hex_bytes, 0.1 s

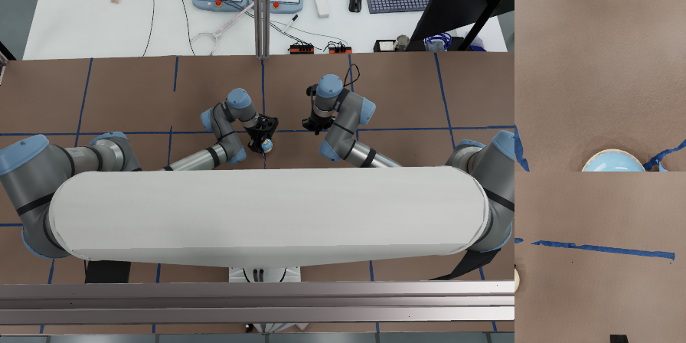R 206 1376 731, -1 100 0, 99 1 10, 0. L 8 1517 744, 31 94 -15, -43 0 -90, 62. Camera 1537, -1 92 38, 100 2 0

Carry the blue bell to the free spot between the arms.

800800800800800800FF7800800800800800800BF6
